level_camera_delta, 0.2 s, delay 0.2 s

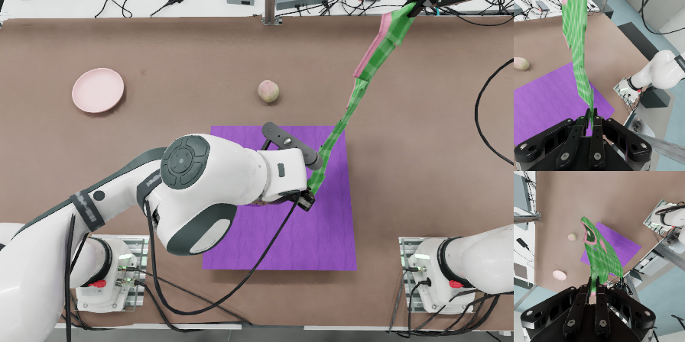R 246 392 409, -37 93 -9, 43 8 -90, 12. L 87 638 169, 54 83 13, 66 -32 -68, 12. Camera 1042, -2 95 32, 100 2 0

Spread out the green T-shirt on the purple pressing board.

R523525515506509498488 L565454485476482495488
